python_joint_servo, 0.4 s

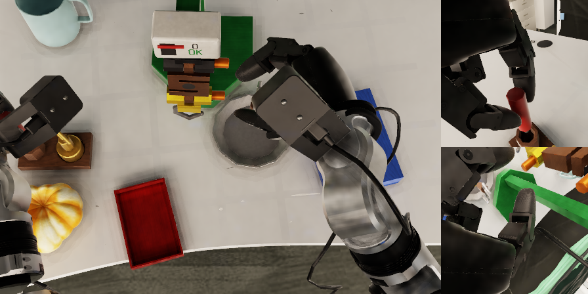R joints -23 -6 23 -31 -35 72 11, 324 -20 218, 26 78 -57, 96 -21 15, 32, tips 2 62 131, 1 104 127, -44 44 62. L joints -32 32 -4 35 48 21 -14, 385 276 112, 10 -7 -99, -96 -27 -8, 17, tips 17 -70 128, 17 -90 131, -33 -36 59. Camera 65 55 777, 34 -6 -94, -18 -98 0
right.servo_j([-0.398, -0.110, 0.406, -0.545, -0.608, 1.250, 0.192])
right.gripper.move(0.032)
right.move_thumb(0.002, 0.062, 0.131)
right.move_index(0.001, 0.104, 0.127)
right.move_middle(-0.044, 0.044, 0.062)
left.servo_j([-0.559, 0.559, -0.078, 0.607, 0.842, 0.359, -0.238])
left.gripper.move(0.017)
left.move_thumb(0.017, -0.070, 0.128)
left.move_index(0.017, -0.090, 0.131)
left.move_middle(-0.033, -0.036, 0.059)

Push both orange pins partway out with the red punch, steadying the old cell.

right.gripper.move(0.031)
right.move_thumb(0.003, 0.063, 0.131)
left.servo_j([-0.565, 0.555, -0.079, 0.631, 0.842, 0.349, -0.223])
left.gripper.move(0.000)
left.move_index(0.017, -0.091, 0.131)
